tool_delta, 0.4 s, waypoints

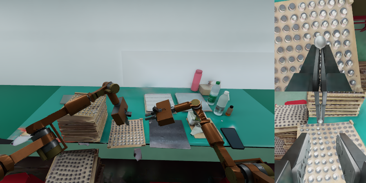R 61 551 579, -90 42 7, 7 0 100, 21. L -60 609 586, 35 94 -3, -7 0 -100, 0. Base. Camera 742, 0 54 84, 100 0 0

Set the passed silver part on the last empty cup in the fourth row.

R497500486500500500499 L476502504500494500500 B500500500
